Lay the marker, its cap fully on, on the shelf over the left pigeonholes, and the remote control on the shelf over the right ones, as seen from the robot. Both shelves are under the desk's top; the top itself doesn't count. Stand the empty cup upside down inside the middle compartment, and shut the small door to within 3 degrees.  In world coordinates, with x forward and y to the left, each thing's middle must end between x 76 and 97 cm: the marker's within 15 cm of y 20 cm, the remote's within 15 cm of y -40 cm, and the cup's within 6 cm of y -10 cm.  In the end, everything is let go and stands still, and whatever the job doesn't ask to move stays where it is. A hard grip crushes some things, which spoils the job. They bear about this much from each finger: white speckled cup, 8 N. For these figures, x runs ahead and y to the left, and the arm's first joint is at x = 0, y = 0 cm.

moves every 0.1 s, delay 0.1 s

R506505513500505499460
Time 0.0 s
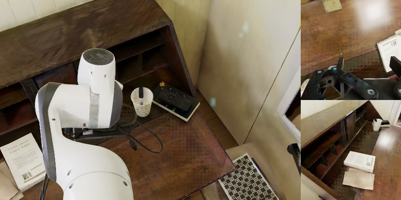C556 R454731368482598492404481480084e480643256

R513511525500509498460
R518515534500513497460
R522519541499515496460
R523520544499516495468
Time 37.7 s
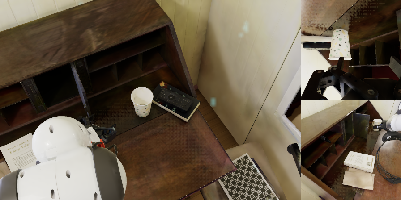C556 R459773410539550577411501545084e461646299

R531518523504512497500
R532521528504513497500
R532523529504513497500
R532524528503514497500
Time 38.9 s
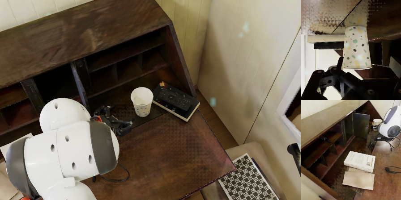C556 R477783426559537572423500564084e456657320

R512510505499507500500
R512510504499507500500
R511509503499506500500
R509507501499505500500e508505508
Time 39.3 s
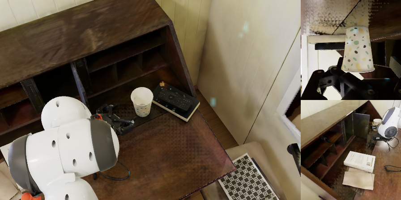C556 R479784428562536570425500566084e456660323

R508506499499504501500e509503506
R507505498498504501500
R507504498498503501500
R506504498498503500500
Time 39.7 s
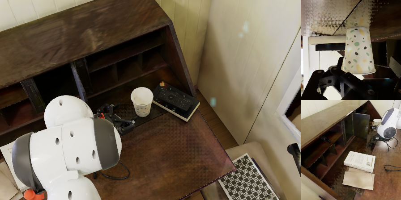C556 R480785428563535569426499568084e457661324

R505504498498503500500
R503503498
R502502499
hold
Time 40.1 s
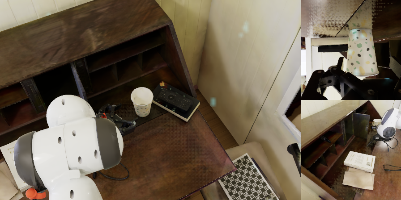C556 R481786428564536567428499569084e457661325

hold
hold
hold
hold
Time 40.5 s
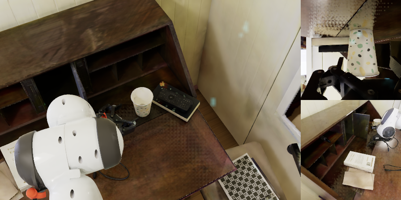C556 R481786428565537567428500570084e458661325

R508508509
R515515516
R517517518
R518517522
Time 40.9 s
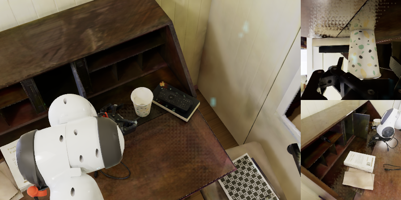C556 R484787429566536566429500571084e458662326

R516514523
R514511523500496501500e514512514
R509508518500496501500e515508510
R507507516499496502500
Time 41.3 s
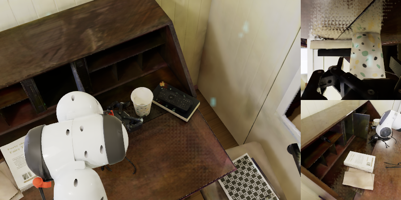C556 R489791434567535565430501572084e460666331

R505506514499496502500
R503505513499496501500
R502506512499496502500
R501508511499496502500
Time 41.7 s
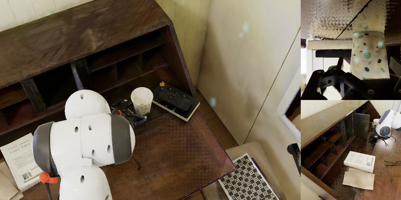C556 R492791437567535565430501572084e463668333

R501508511499496502500e514506506
R502508511499496502500e515506506
R501506509499496502500
R501504507500496501500
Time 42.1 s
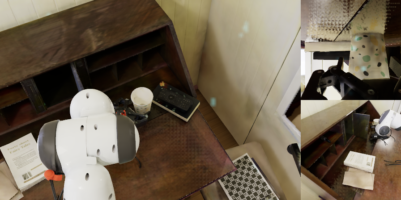C556 R494792439567536565430500572084e466669334

R498503505500496501500
R496503504500496501500
R495503503500496501500
R496503503500496501500
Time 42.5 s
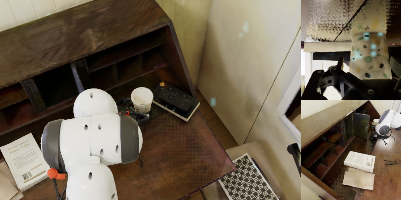C556 R494793440566536565430500571084e467670334

R497503502
R498503501
R499503500
hold
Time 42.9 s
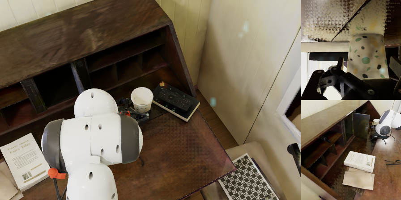C556 R494793441565536567428501569084e467670334

hold
hold
hold
hold
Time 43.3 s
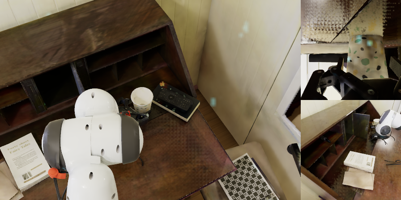C556 R493793441564537567428500569084e467670334

hold
R500499500500501499493
R500499500500500499493
R500499500500500499494
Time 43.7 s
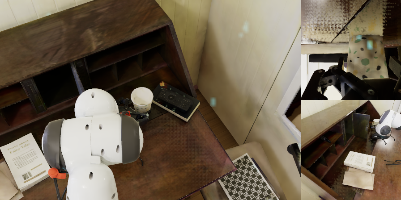C556 R493793441564537567428499569082e467670334

hold
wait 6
R500475500
R500450500
R496432486500497493500
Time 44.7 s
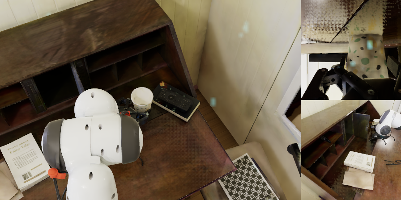C556 R493792441564536568427499569076e467669333

R491423469500494487500
R480442454500491487500
R473460448501489488500
R470476450502488490500
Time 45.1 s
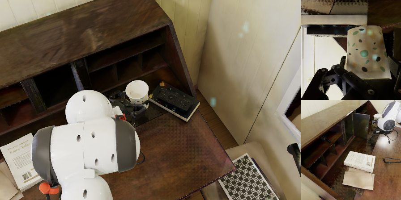C556 R490775438563530572423506564076e466660324

R469483453504487492500
R468484456505487493500
R468484459506488494500
R467482460506487494500
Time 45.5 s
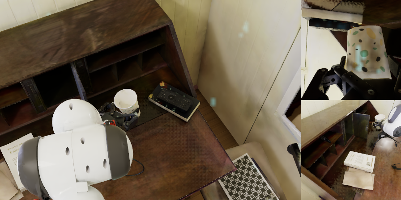C556 R480773427555524580417512554076e462654317

R465481460507487495500
R467481462507487495500
R464481464507487495500
R461482467507486495500
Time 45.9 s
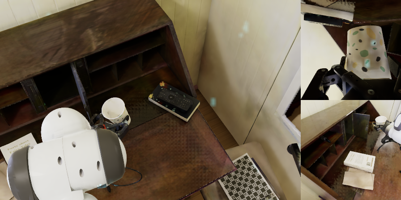C556 R470771417546518587411515544076e460652312

R463483472506487495500e499491482
R460483478506487495500e499493486
R458484484506487495500
R463485488506488495500
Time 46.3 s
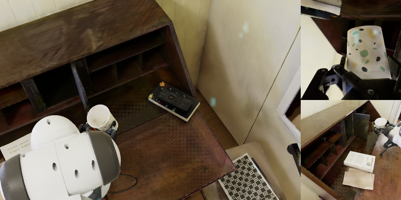C556 R457770410534512593407518532076e458651310

R461486493505488495500
R459488495505488494500
R458490497505488494500
R468492498504491495500
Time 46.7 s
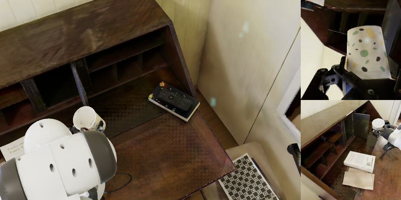C556 R445767408523507597405521522076e456651309

R472495498503493495500
R476495499503494495500
R476494500503494496500
R478494501503494496500e502503507
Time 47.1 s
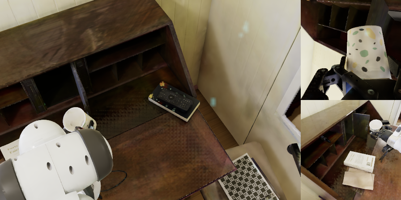C556 R437767407516504599404523515076e455651310

R481495502503495497500e504503507
R485495503503496497500
R490496504502497497500
R491496504502498497500
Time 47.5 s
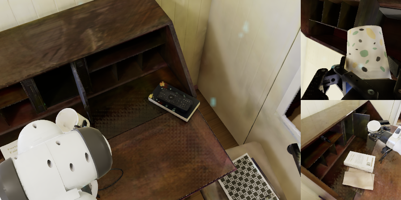C556 R431766407511502599404525510076e454652311

R490495504502498497500
R491495504502498498500
R493495504502499498500
R496496503
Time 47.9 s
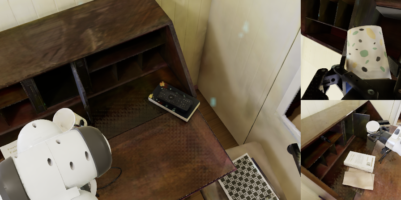C556 R428766407509502600404526508076e454652312

R498496503
R499496503
R499496503
R499495503
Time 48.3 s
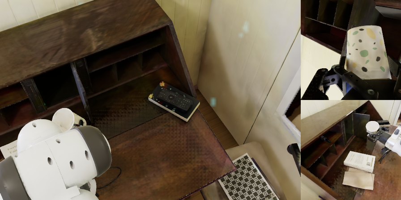C556 R428766407509501600404527508076e454653312

R500496503
R501498502
hold
hold
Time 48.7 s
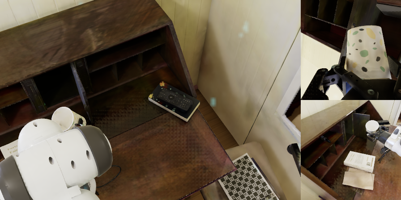C556 R428765408509500600404527508076e454653312

hold
hold
hold
R499500500498500477500
R499500500496500453500
